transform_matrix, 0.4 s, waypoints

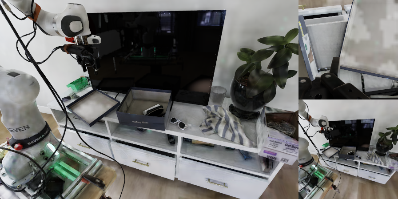R 411 89 339, -3 8 -100, -6 99 8, 80. Camera -148 -642 714, 70 43 -57, 49 -87 -6
matrix: -0.997 -0.063 -0.034 0.411 -0.066 0.995 0.080 0.089 0.029 0.082 -0.996 0.339; gripper: 0.080

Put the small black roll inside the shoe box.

matrix: -0.989 0.145 0.034 0.413 0.147 0.988 0.051 0.219 -0.026 0.055 -0.998 0.271
